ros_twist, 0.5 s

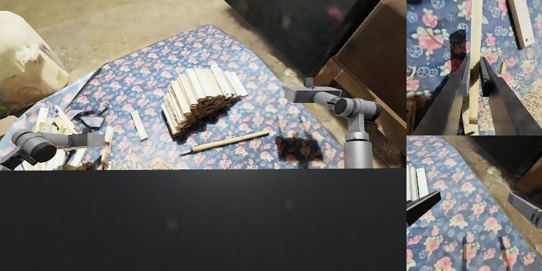R 653 -399 168, 73 -1 -68, -1 -100 1, 92. L 443 414 69, 31 -22 -93, 0 -97 23, 11. Base. Camera 145 -1 842, 40 -1 -92, -1 -100 0

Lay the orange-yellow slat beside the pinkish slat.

right_twist: {linear: {x: 0.000, y: 0.000, z: 0.000}, angular: {x: 0.00, y: 0.00, z: 0.00}}
right_gripper: {position: 0.092}
left_twist: {linear: {x: 0.145, y: -0.046, z: -0.031}, angular: {x: -0.80, y: -0.08, z: 0.75}}
left_gripper: {position: 0.000}
cmd_vel: {linear: {x: 0.000, y: 0.000}, angular: {z: 0.000}}
